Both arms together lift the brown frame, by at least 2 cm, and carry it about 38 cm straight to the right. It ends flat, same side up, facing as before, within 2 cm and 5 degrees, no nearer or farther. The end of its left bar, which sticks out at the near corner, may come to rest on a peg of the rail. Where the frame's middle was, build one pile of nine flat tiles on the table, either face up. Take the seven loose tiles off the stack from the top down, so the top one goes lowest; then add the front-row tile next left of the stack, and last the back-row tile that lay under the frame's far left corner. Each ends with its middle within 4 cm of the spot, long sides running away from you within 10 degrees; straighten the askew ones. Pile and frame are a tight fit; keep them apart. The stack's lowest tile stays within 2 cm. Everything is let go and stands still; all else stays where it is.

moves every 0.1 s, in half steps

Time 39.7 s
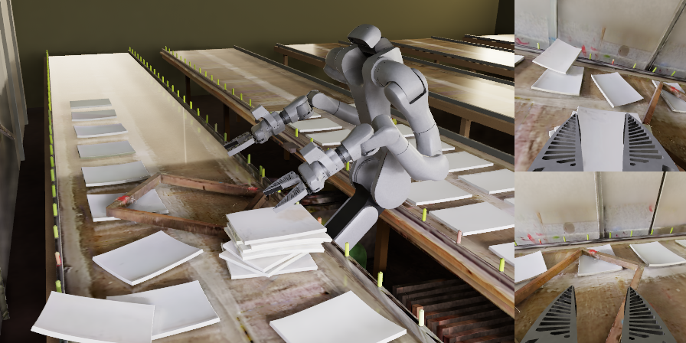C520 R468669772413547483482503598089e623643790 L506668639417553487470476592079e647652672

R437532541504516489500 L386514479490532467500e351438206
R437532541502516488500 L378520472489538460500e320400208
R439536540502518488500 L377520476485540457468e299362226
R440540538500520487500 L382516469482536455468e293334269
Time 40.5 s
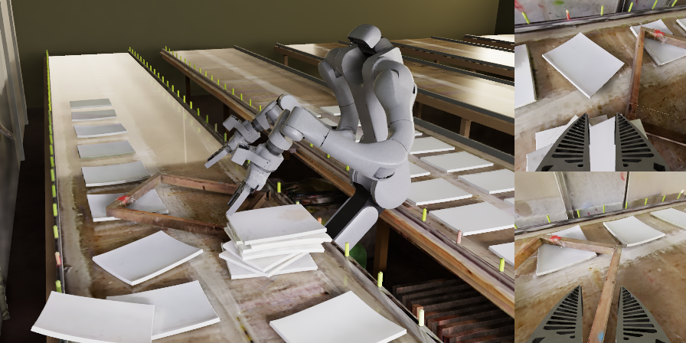C520 R447689787423564505509503600064e584659772 L474680656449585514508488599046e587618613

R475562510489520488500e456498463 L446488576495522483500e373422504
R476560508489520490500 L449492584495522483500e373420517
R480544503490516492500 L446492576497522484500
R486530504493512495500 L451506585500524483500
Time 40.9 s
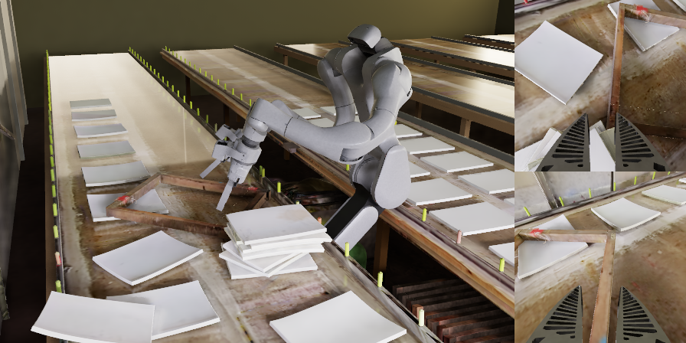C520 R443700788429570509521508597064e577658765 L467685673465592519523488597046e563606618

R492512504496506499500e491500501 L467540575500522483500
R497502503e499504515 L473560554496518486500
R497498509 L484566535498514489500
R499502510 L491564526499512491500
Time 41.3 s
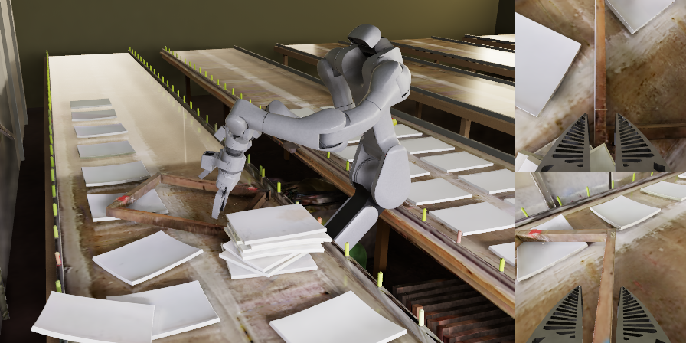C520 R442701788429570509522510597065e576658765 L464696682477595521532487594046e549599628

R499502508 L498548516500508494500
R499502508 L502530513499506496500e482476515
R500502506e503506520 L497512503e490474505
Re504504518 L485490499
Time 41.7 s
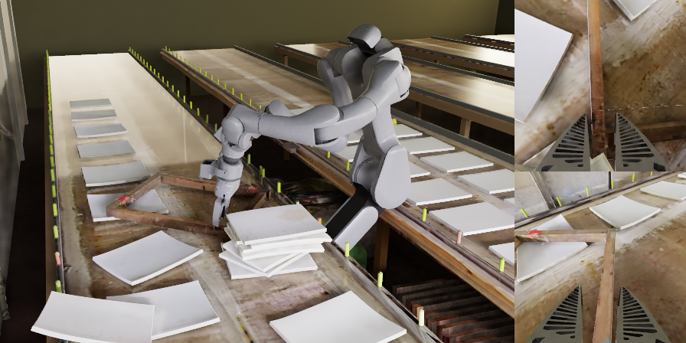C520 R442701788429570509522510597065e576659767 L464704685482596521536487592046e544596632

R502500507 L494494500
hold
R500500494
R500500494
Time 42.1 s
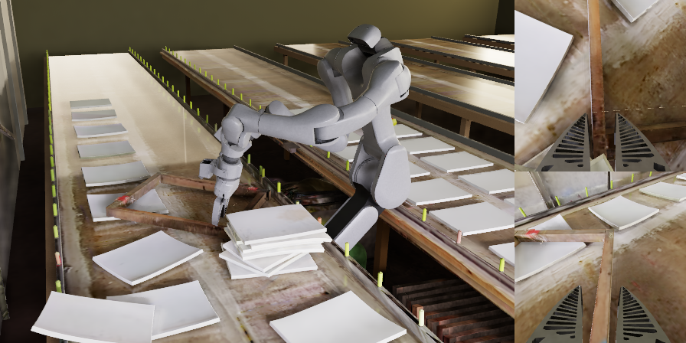C520 R442701789429570510523509597065e576659768 L464704685481596521536487592046e544596632

hold
hold
hold
hold
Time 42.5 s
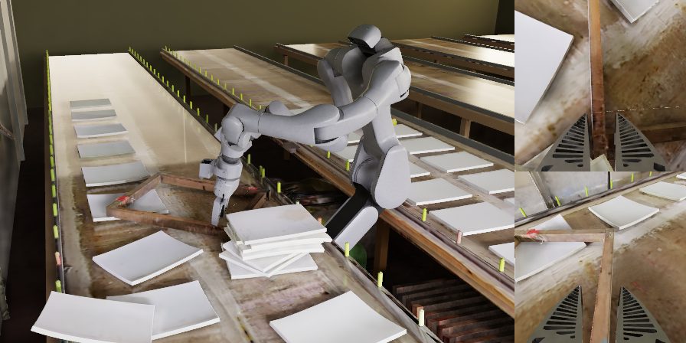C520 R442701789429570509523510597065e576659768 L464704685481596521536487592046e544596632

R497512501 L502510501
R495526502 L502522501
R491546501 L501544496
R487560502 L501558496e495500507
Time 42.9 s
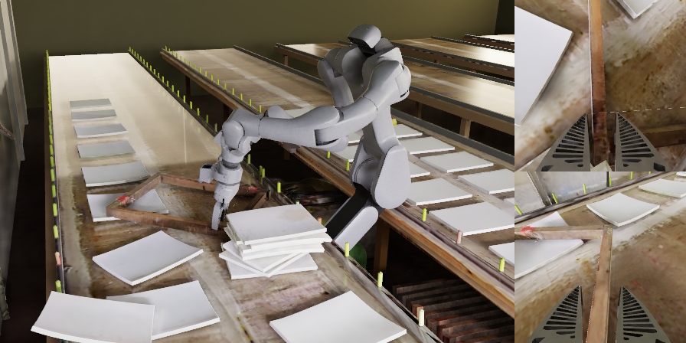C520 R441708790429570510523510597065e578659770 L464710685482596522536486592046e544597633

R491552501e511506540 L502548501e494494506
R494538500e508506537 L492522499
R498520506503500499460 L496510501501498503460
R499508497502500501460 L499506497499500502460
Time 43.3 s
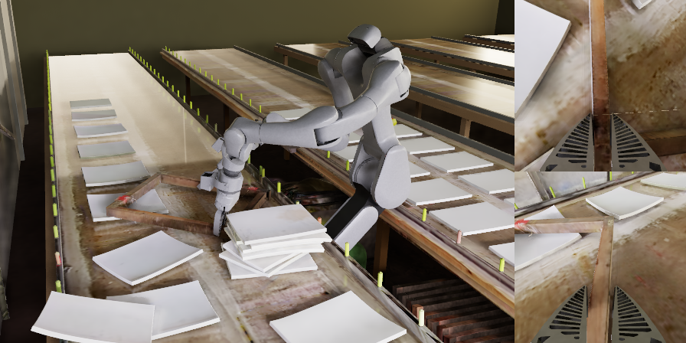C520 R439714790429570509523510597041e579660775 L464715685481596522536486592029e543597634

R500504500502500501460 L501504498500500500472e498494499
R502504505503500499464 L501502498500500500472
R502502505503500499464 L501500498500500500472
R502502505501500498464
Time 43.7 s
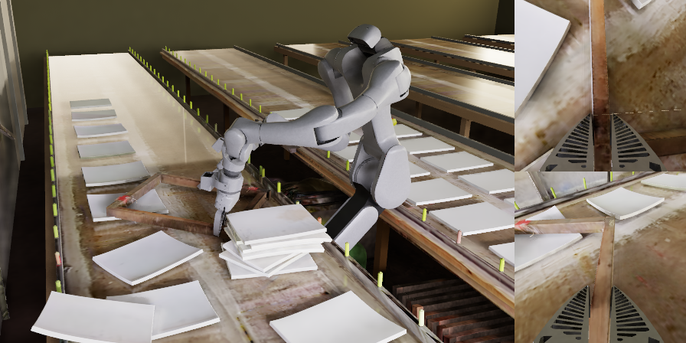C520 R439714790429570509523510597037e579660775 L464715685481596522536486592029e543597633

R502494505503500499490 L501500498
R502486505504500499490 L501496498502500501490
R502478505506500502490 L500492500503500503490
R498470506505500504490 L498490499
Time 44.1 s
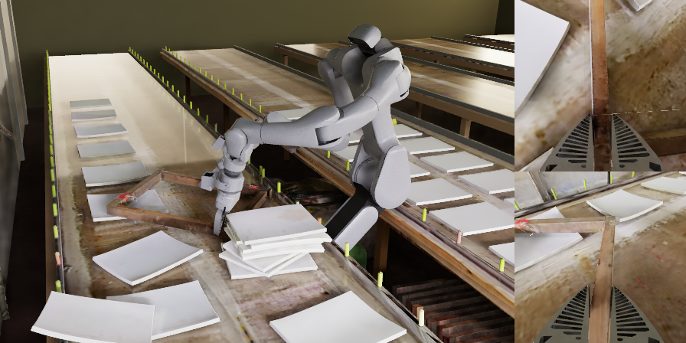C520 R440711790429569510522508597037e579660776 L464714685480595524536485592030e544596633

R493476519 L493492513e495482502
R489486530e488504530 L488496523501500503490e485482514
R482484538e481506536 L476486532
R478482543 L477482536
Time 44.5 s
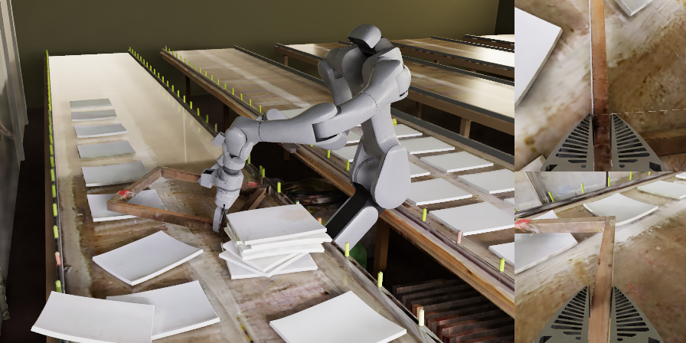C520 R439709796429569511522508597037e577661780 L463713691479595525536484592030e542595634

R478478550502502501490 L478474545502500507490
R477472553 L476464549502500511490
R475468559501502498490 L478462556505500515490
R474466563e448500539 L480464559507502517490
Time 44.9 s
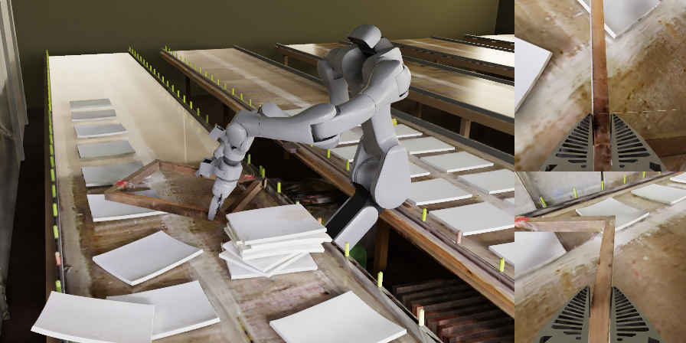C520 R435704806429570511524508597036e570661784 L458707701471592527538485591030e542595635

R479472548e463498540 L487474544506502513490
R484480535502502501490 L491484531504500508490
R491490520 L497492516
R494492511e492498510 L500496506
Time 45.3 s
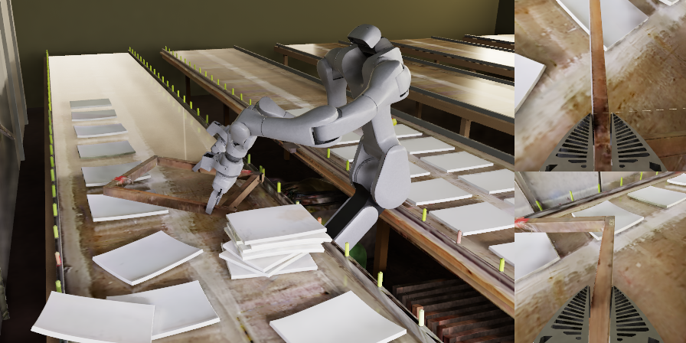C520 R433702811430570511524508597036e566661788 L456704706466590529538485591030e543597634

R497494508e497500509 L501498503
R497494508
R495494507
R495494507
R495494507
R495494507
R495494507
R495496507
R495496507
R495494507
R495494507
R492494518 L497498514501500503490
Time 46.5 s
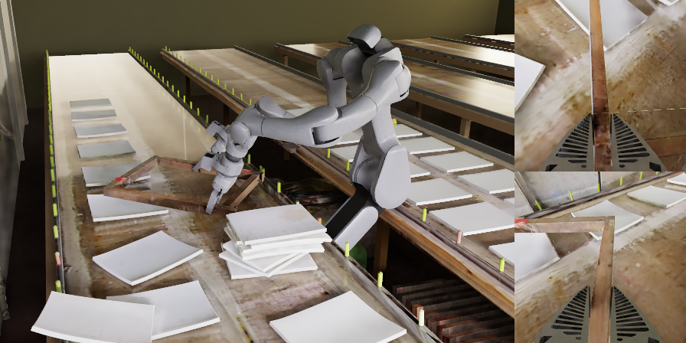C520 R433702811430570511524508597036e565661790 L456704707466589529538485591030e543597634

R488494530 L493496525502500505490
R478496558503502499490 L484494558505502510490
R467494582 L475494582507502515490
R459494604e466478590 L471494606509500518490
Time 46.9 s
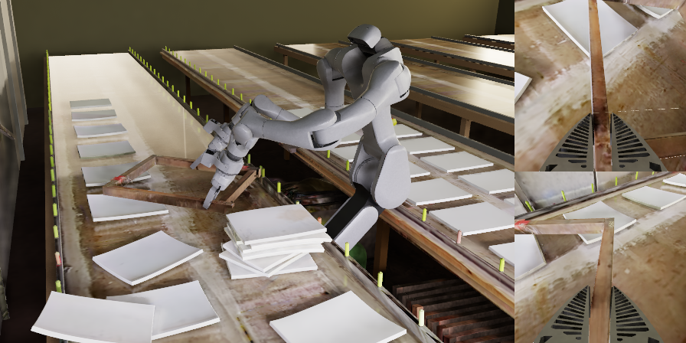C520 R429702821431571512524507597036e561660795 L452703716461586532539484591030e543600636

R454494613504502501490e466470603 L470496617508500520490
R449490626506502500490 L471494630510502520490e493560555
R451492627 L474496635512502521490e495564564
R449488626504500501490 L476504634510500519490
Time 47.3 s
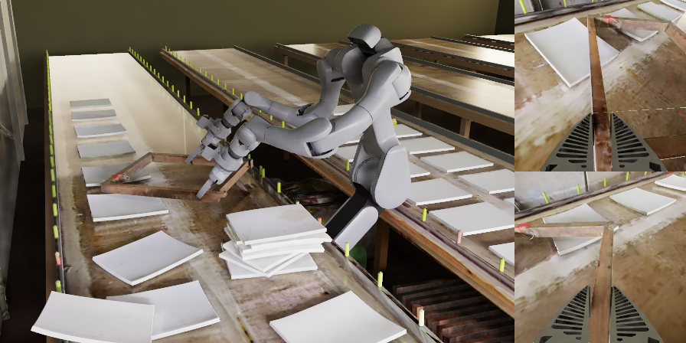C520 R420704845432572513524506597036e553652815 L444702741446576536541485590029e541611648

R446486623e457446574 L476502634511500517490
R446486623506500502490 L475500631509502516490
R448488619506500502490 L477502627508502513490
R450488614 L479500622507502511490e496522602
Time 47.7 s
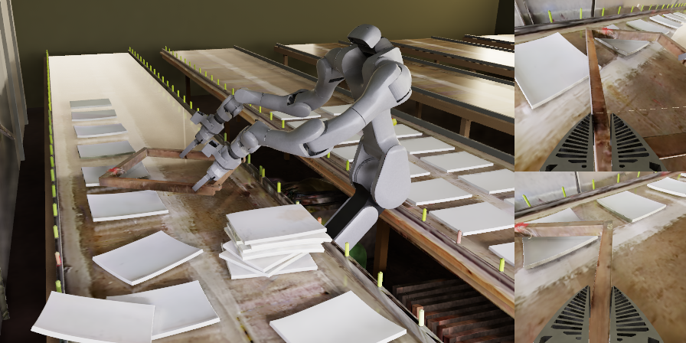C520 R411705868432572513523505597036e544641826 L437703764438568539541485590030e538616665

R452488608503500503490 L480500618505502510490e501516606
R463500582 L491518592504502506490
R471510560 L495526568502502505490
R476514532 L501530540
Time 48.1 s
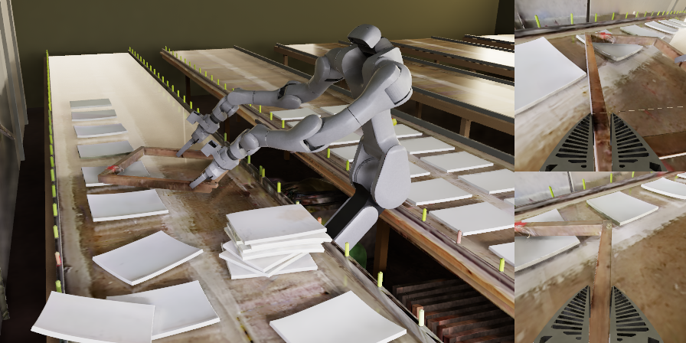C520 R406708881432572513523504597036e534634828 L433707777435565540541486590030e538618681

R485514520 L505526529
R490504511 L504516518
R492496506 L504506512
R493494502 L506500508
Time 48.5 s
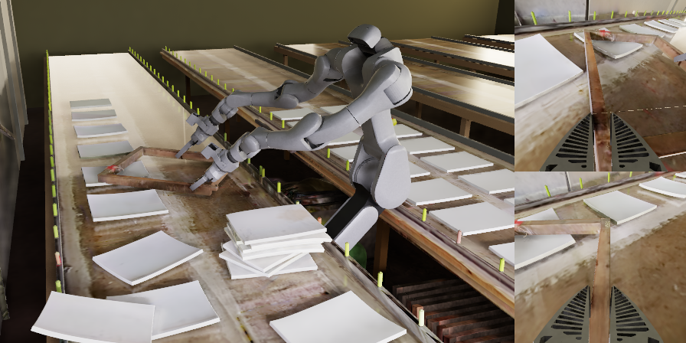C520 R405711883431571513523504597036e531633827 L433710780435564540542486590030e539618686

R494494500 L506500508
R494494500 L506500508
R494494500 L506500508
R494494500 L506500506
R494494500 L506500506
R494494500 L506500508
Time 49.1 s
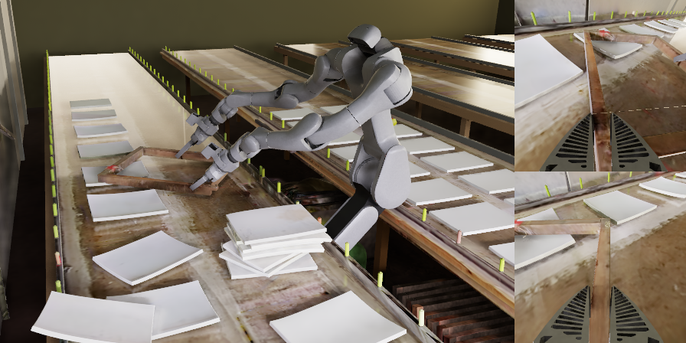C520 R405711883431571514523504597035e531633827 L433710780435564541542486590030e539618686

R496494501 L506502508
R496494501 L504502508
R496494501 L504500506
R496494499 L504500506
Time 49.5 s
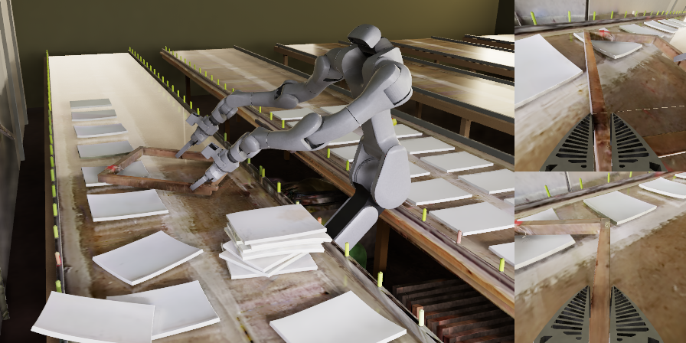C520 R405710883431571514523504597035e531633827 L433710780435564541542485590030e539618686

R496496499 L504500506
R496496499 L504500506
R498496499 L504502506
R498498499 L504502506
R496498499 L504500506
R496496499 L502500505
R496496499 L502500505
R496496499 L502500505
R496496499 L503500503
R498498499 L503500503
R498498499 L503500503
R494500498502496501490 L504502506500500500490
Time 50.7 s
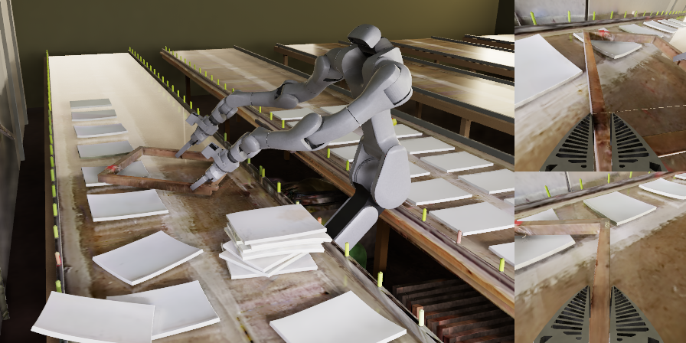C520 R404710883431571514523503597035e531633826 L434710780435564541542485590030e539618686

R490502499 L506504508500498500490
R492506499 L504506506
R494510498 L502508505
R497510497 L503508503
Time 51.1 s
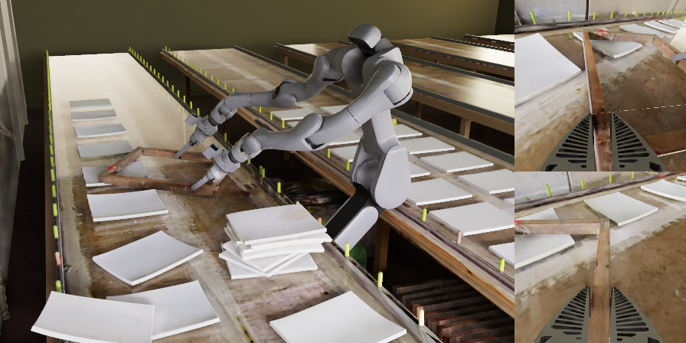C520 R403711884431571514522502598035e529632826 L434711781434564540541486590030e540618687

R498510495 L502508501
R499508496 L502506501
R500506494 L503504499
R500506494
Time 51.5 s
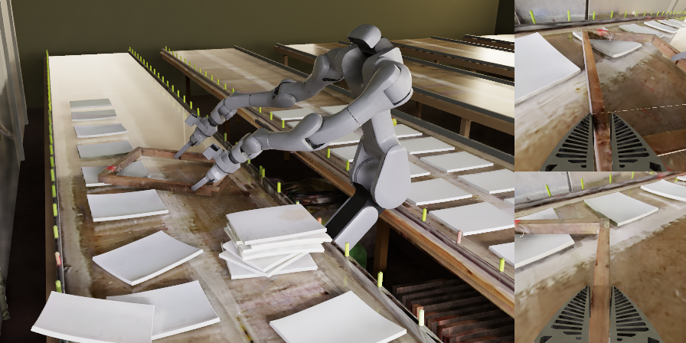C520 R403711884430571514522502598035e528632825 L434711781434564540541485590030e540619688

R500506494
R500506494 L501504498
R500506494 L501504498
R500506494 L501504498
R500506494
R500506494
R500506494
R500506494
R500506494
R500506494
R502504494 L501502498
R502502494 L499500496
R503500492 L499500496
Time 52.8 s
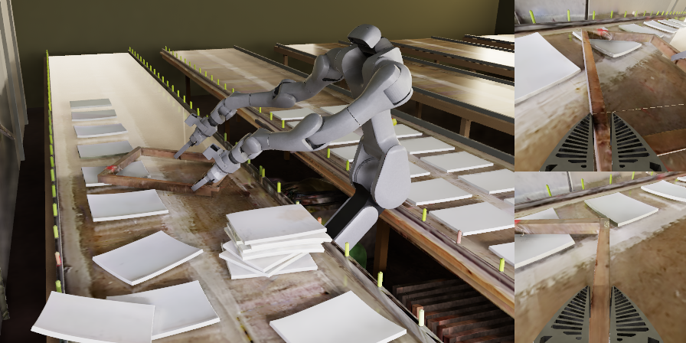C520 R403711884430570514521502598035e528632825 L434711781435564540541485590030e540619687

R504500495 L499500496
R504502495 L499500496
R504504495 L499500496
R502502494
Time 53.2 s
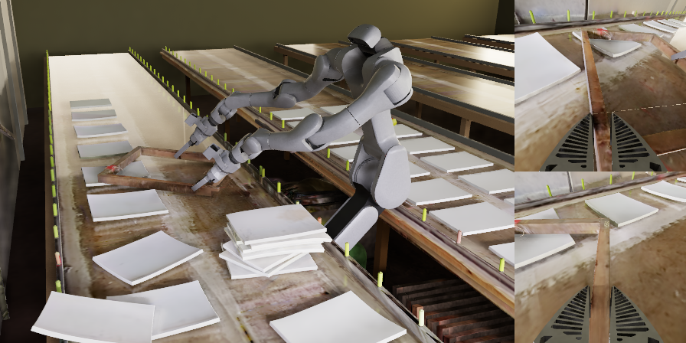C520 R403711884430570514521502598035e529632826 L434711781435564541542485590030e540619687

R502502494
R502504494
R501504496
R501504496
R501502496
hold
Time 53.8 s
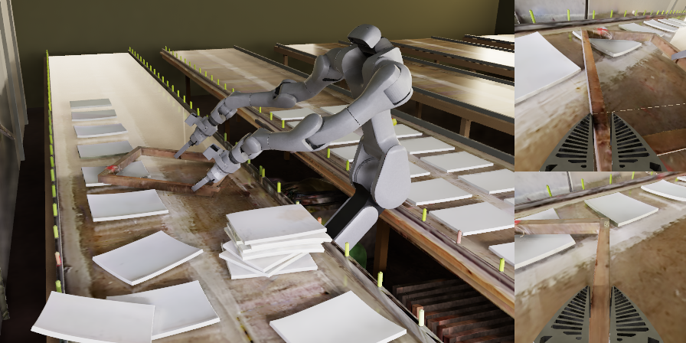C520 R403711884430571514522502598035e529632826 L435711781435564540541486590030e540619687

hold
hold
R503502499 L496498499
R503502499 L496498499
R504504501 L496498501
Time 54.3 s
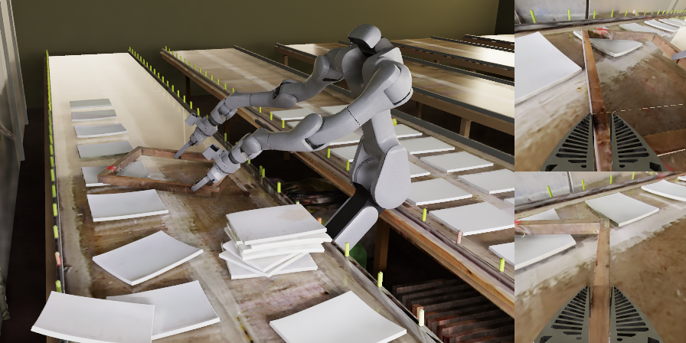C520 R403711883430570513521503598035e529632826 L434712780435564540541486590030e540619687

R506504502500502500490 L496498501502502501490
R504504501 L496498501
R504504501
hold
